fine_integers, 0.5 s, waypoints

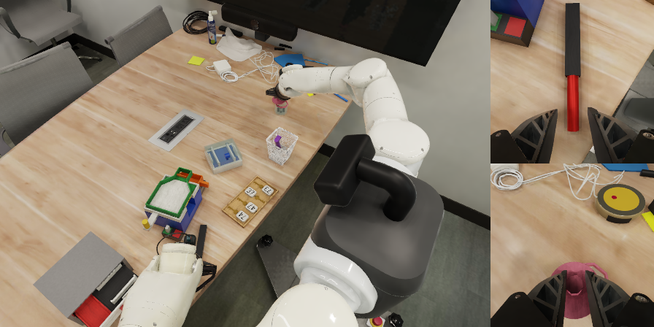R 495 -651 97, 43 -47 -77, -73 -68 0, 16. L 332 135 57, 18 -29 -94, -87 -50 -2, 31. Camera 31 322 956, 34 -52 -78, -83 -56 1
49534,-65131,9743,24924,-10879,9031,1573,33237,13508,5733,25416,-14816,4637,3118

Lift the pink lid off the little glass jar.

52215,-58781,8564,25376,-10258,9188,0,33251,13502,5725,25442,-14746,4668,3176
